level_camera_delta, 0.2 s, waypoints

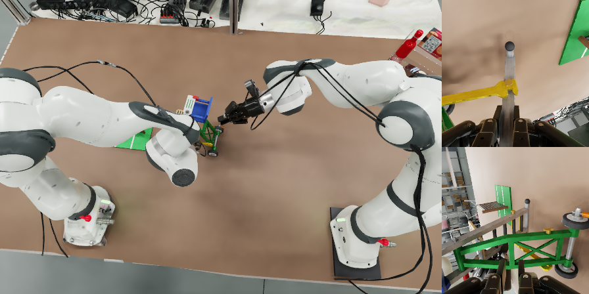R 13 996 539, -87 45 -19, 47 88 -10, 18. L -139 1040 500, -10 67 74, -91 -36 19, 17. Camera 1162, 1 92 39, 100 -1 0

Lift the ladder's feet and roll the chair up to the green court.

R503499497500500499501 L514495500502500506483
